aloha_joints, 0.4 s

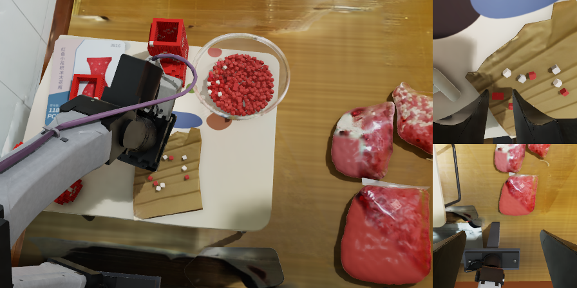R joints -10 85 111 -88 -5 -10, 273 -273 324, 47 0 -88, 1 -100 1, 87. L joints -15 87 43 -30 0 1, 245 167 24, 26 -7 -96, -28 -96 -1, 27. Camera 50 -4 737, 30 7 -95, 8 -100 -4
[-0.257, 1.521, 0.746, -0.531, -0.002, 0.020, 0.31, -0.181, 1.488, 1.940, -1.538, -0.083, -0.173, 1.00]

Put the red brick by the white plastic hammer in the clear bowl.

[-0.246, 1.521, 0.721, -0.533, -0.001, 0.023, 0.32, -0.181, 1.488, 1.940, -1.538, -0.083, -0.173, 1.00]
